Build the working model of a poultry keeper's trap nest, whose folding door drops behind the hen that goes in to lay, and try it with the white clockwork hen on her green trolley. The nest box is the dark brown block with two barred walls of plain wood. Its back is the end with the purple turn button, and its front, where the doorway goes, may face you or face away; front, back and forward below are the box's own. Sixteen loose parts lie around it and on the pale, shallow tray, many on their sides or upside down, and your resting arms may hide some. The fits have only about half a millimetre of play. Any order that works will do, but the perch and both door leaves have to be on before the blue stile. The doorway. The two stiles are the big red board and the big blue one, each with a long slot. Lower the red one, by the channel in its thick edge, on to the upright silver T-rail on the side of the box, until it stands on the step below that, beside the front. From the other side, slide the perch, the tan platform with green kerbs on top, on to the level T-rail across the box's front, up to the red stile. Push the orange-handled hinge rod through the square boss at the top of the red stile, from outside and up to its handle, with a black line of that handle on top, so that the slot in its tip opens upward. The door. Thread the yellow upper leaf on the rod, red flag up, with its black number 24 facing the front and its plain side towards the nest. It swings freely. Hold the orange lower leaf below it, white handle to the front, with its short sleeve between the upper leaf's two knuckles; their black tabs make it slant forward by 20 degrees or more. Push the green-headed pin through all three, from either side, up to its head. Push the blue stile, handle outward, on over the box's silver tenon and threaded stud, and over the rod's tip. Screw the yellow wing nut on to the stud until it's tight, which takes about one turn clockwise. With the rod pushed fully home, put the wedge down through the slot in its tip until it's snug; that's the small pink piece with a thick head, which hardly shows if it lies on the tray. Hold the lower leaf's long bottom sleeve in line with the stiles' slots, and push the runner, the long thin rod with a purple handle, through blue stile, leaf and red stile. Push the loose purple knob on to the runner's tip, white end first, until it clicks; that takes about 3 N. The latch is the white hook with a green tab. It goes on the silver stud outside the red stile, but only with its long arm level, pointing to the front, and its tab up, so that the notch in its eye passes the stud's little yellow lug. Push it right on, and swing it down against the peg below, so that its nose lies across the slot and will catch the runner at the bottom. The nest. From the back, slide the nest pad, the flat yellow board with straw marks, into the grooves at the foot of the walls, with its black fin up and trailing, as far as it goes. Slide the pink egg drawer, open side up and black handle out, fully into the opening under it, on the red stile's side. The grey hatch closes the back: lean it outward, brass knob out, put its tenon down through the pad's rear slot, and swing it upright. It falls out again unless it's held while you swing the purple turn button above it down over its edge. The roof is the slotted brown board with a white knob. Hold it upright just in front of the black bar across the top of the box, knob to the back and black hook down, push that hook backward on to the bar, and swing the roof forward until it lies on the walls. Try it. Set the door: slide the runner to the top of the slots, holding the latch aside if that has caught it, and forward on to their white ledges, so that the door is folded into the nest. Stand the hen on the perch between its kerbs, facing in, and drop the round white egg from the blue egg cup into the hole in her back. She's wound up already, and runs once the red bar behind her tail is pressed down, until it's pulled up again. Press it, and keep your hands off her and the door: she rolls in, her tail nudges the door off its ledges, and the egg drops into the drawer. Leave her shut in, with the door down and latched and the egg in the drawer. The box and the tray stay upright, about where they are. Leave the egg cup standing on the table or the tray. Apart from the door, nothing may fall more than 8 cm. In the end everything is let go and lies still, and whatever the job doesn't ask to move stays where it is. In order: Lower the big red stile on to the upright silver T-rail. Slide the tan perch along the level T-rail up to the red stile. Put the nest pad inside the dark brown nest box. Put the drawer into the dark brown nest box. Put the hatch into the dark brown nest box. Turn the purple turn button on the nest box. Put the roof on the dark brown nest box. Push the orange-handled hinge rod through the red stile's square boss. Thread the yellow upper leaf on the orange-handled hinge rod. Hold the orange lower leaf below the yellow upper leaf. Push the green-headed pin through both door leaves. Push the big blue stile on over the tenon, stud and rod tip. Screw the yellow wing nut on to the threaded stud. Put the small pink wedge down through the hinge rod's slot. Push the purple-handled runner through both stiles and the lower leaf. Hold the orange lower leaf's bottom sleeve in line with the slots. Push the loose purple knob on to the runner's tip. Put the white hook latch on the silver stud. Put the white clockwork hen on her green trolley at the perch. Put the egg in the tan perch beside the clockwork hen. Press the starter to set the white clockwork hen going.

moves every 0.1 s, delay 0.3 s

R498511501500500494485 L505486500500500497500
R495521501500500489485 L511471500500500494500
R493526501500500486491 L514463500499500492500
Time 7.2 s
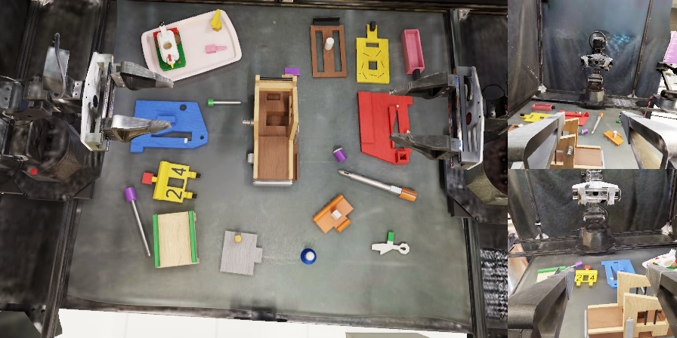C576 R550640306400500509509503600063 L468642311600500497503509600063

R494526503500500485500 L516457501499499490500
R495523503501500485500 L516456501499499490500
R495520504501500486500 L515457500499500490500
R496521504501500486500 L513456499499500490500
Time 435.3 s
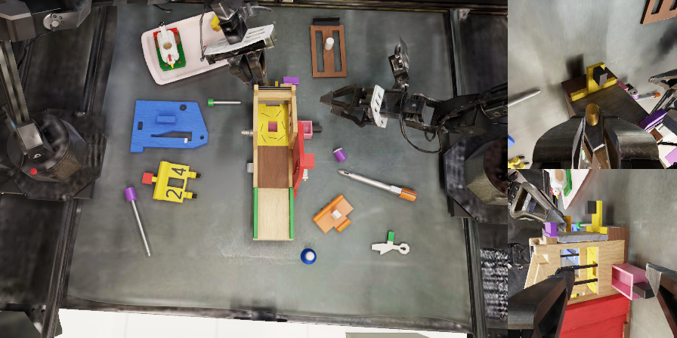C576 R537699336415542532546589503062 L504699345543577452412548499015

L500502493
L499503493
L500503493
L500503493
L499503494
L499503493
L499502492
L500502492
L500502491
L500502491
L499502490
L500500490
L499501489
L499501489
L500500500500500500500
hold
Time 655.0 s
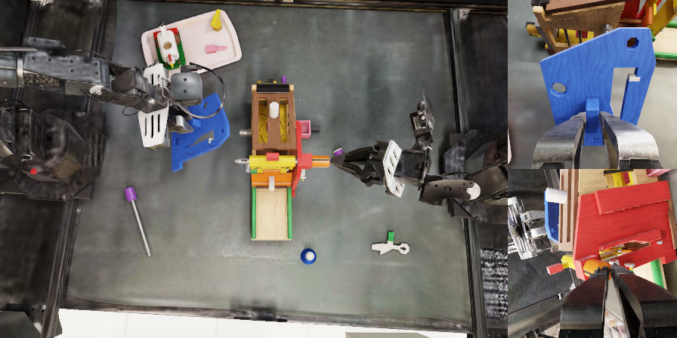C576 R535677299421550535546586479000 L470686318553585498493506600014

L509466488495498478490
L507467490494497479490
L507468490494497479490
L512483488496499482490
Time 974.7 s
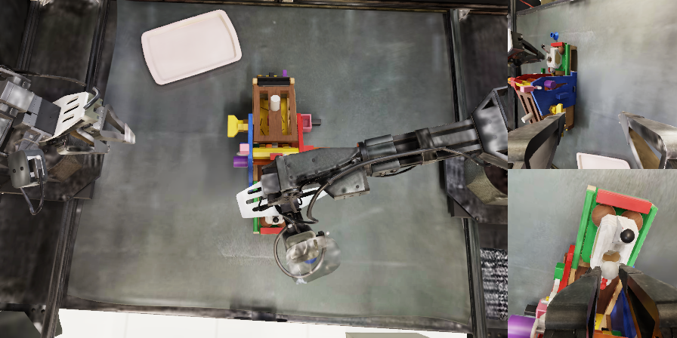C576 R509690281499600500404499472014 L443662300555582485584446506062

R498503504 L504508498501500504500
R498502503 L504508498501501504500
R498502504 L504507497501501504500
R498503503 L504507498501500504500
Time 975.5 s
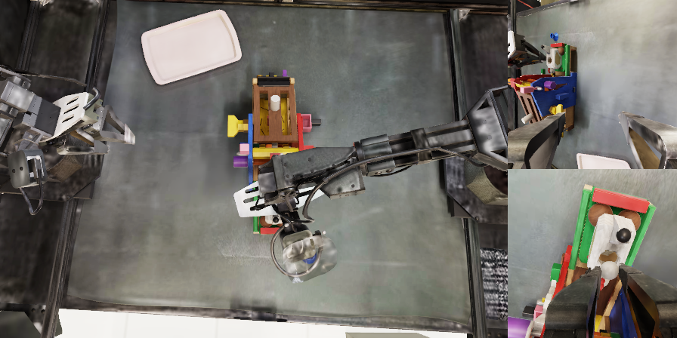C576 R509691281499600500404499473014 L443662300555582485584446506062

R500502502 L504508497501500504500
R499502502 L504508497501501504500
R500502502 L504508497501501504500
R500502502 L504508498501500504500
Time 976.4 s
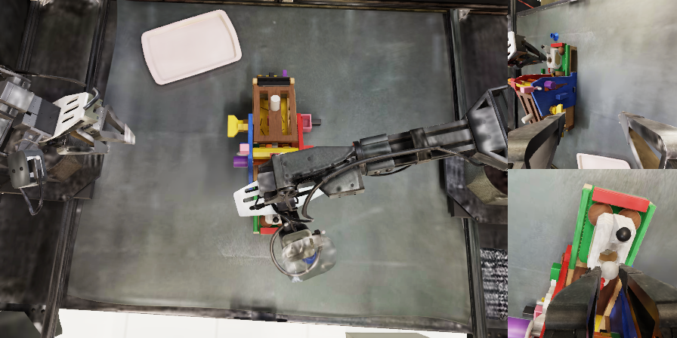C576 R509691281499600500404499473014 L443662300555582485584445505062

L504508498501500504500
L504508498501500504500
L504508498501500504500
L504508498502500504500
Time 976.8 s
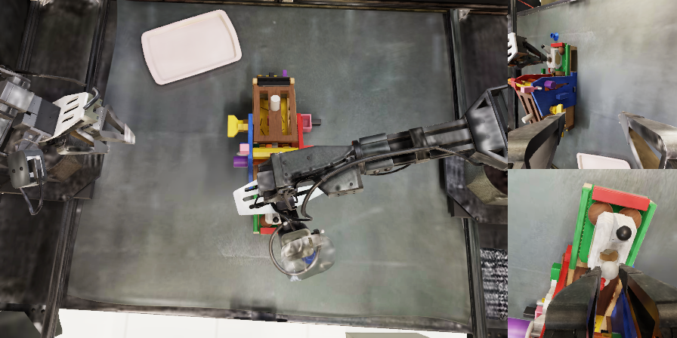C576 R509691282500600500403500474014 L443662300555582485584445506062

L504508498502500504500
L504507498501500504500
L504508498501501504500
L504508498501500505500
L504507498501500504500
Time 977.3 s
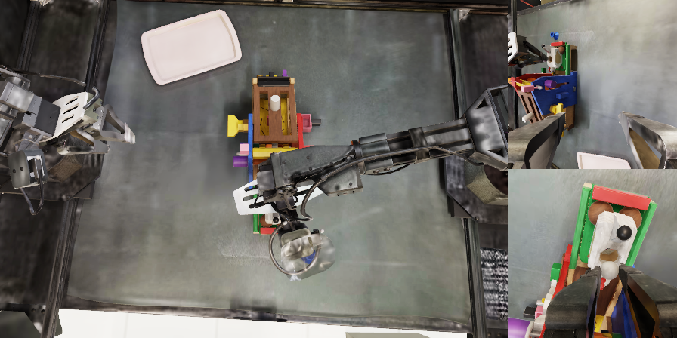C576 R509691282500600500403500474014 L443662300555582485584445506062

L504508498502500504500
L505508498501500504500
L504508498501500504500
L504508498501500504500
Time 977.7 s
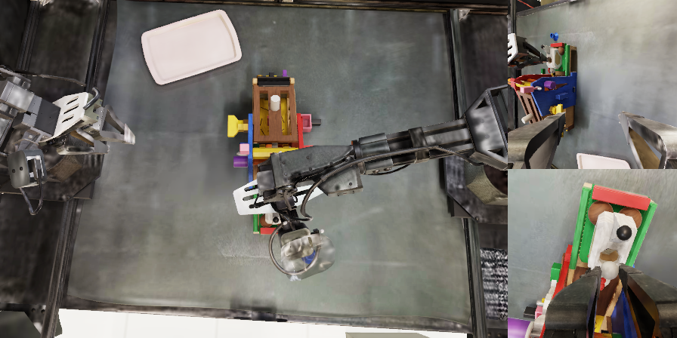C576 R509691282500600500403500474014 L443662300555582485584445506062

L504508498502500504500
L504508498502501504500
L504508498501501504500
L504508498501500504500
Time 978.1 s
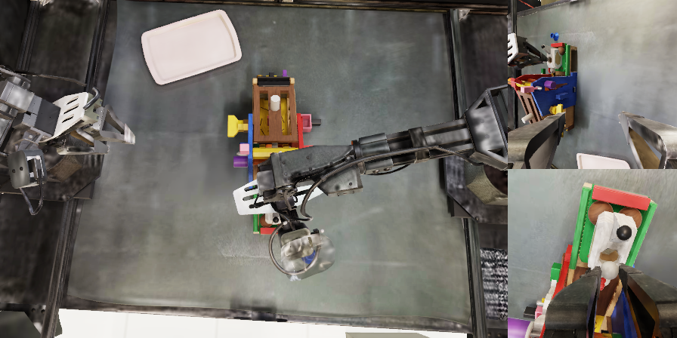C576 R509691282500600500403500474014 L443662300555582485584445506062

L504508498501500504500
L504508498501500504500
L504508498501500504500
R500502499 L504508498501500504500
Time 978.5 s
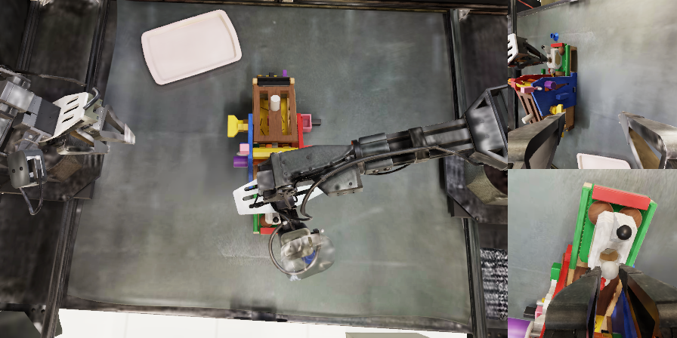C576 R509691282500600500403500474014 L443662300555582485584445505062

R500505499 L504508498502500504500
R500507499 L505508498501500504500
R501508499 L504508498501500504500
R502508499 L504507498501500504500
R503508499 L504508498502500504500
R503507499 L504509498502500505500
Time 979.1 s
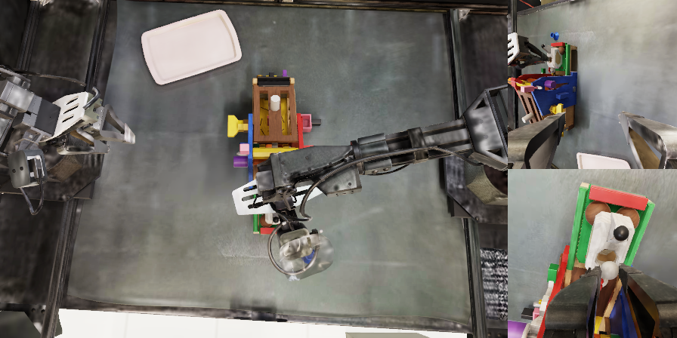C576 R508692282499600500403499474014 L443662300555582485584445506062

R503508500 L504509498502501505500
R503506500 L504508497501501504500
R504505500 L504508498501500504500
R504504499 L505508498501500504500
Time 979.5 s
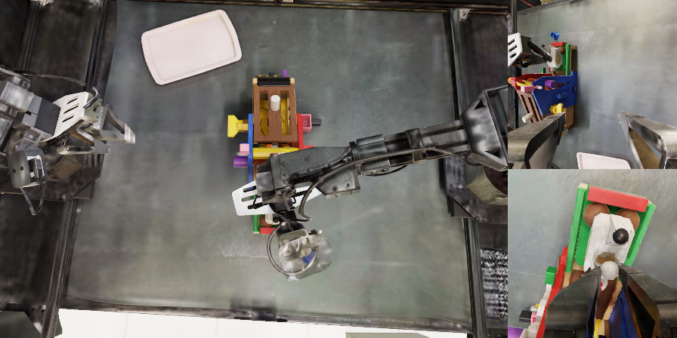C576 R508694282499600500403499474014 L443662300555582485584445506062

R503504500 L504508498501500504500
R503504500 L505508498501500504500
R503503500 L504509499502500505500
R503503500 L504508498502500504500
R503503500 L504508499502500504500
R503503500 L504507498501500504500
R502502500 L504508498501500505500
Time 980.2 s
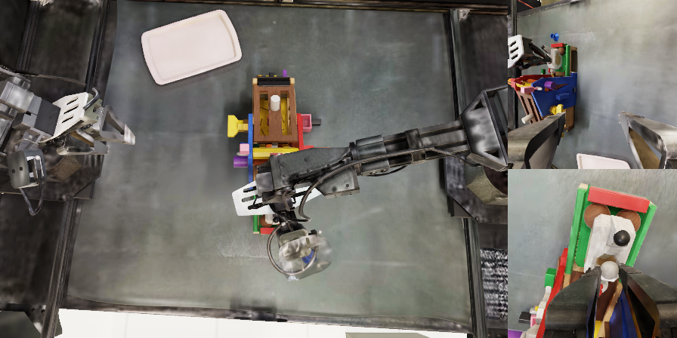C576 R508694282499600500403499474014 L443662300555582485584445506062

R502502499 L504508498501501504500
L504508498502501504500
L505508498501500504500
L505508498502500504500
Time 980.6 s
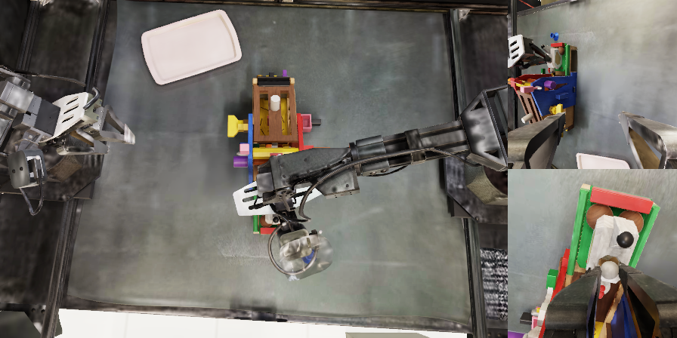C576 R509695282499600500403499474014 L443662299555582485584446506062

L504507498501500504500
L504508498501500504500
L504508497501500504500
L505508498502500504500
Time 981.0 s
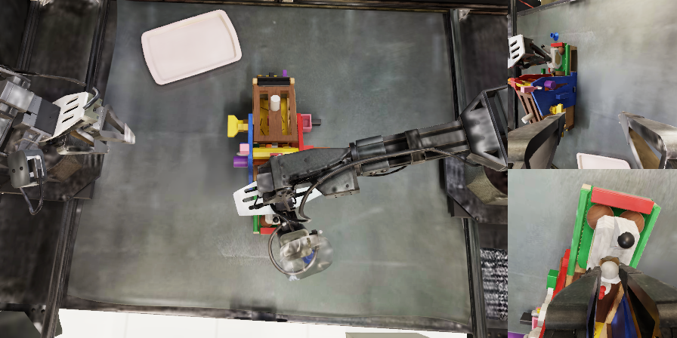C576 R509695282499600500403499474014 L443662300555582485584445506062

L504508498501500504500
L504508497501501504500
L504508497501501504500
L504508498501500504500
L504508498502500504500
